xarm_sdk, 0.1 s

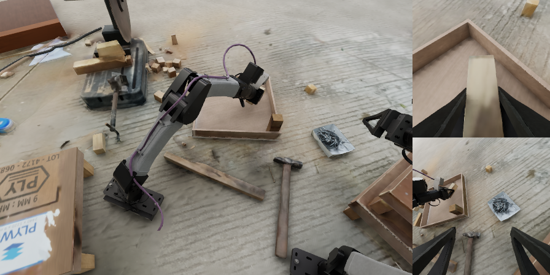R 354 -316 284, 70 32 -64, 13 -94 -32, 79. L 601 35 65, 70 -27 -66, -36 -93 0, 37. Camera -118 7 701, 53 20 -82, 36 -93 1
right.set_servo_cartesian([353.6, -315.6, 283.7, -153.1, -44.4, -11.7])
right.set_gripper_position(750)
left.set_servo_cartesian([600.7, 35.1, 65.4, -180.0, -48.6, -21.2])
left.set_gripper_position(354)

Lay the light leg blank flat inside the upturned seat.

right.set_servo_cartesian([357.7, -320.0, 301.1, -148.0, -45.6, -15.7])
right.set_gripper_position(744)
left.set_servo_cartesian([610.9, 26.4, 69.7, -179.8, -51.1, -20.3])
left.set_gripper_position(0)
